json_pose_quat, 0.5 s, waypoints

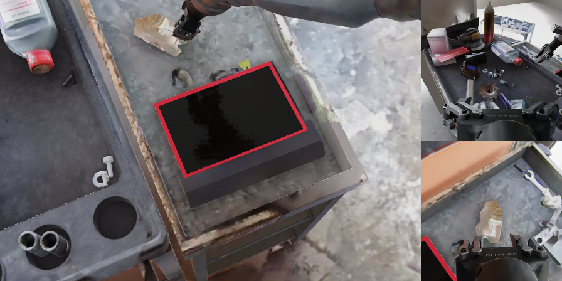R 641 -20 -97, 31 26 -91, 87 -45 17, 52. L 291 455 174, 73 -33 -59, -38 -92 5, 102. Camera 79 25 865, 31 -6 -95, -18 -98 0
{"right": {"position": [0.641, -0.020, -0.097], "rotation": [0.025, -0.827, -0.522, -0.205], "gripper": 0.052}, "left": {"position": [0.291, 0.455, 0.174], "rotation": [0.108, 0.878, -0.162, 0.437], "gripper": 0.102}}

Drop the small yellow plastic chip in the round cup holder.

{"right": {"position": [0.617, -0.061, -0.098], "rotation": [0.023, -0.891, -0.418, -0.177], "gripper": 0.045}}
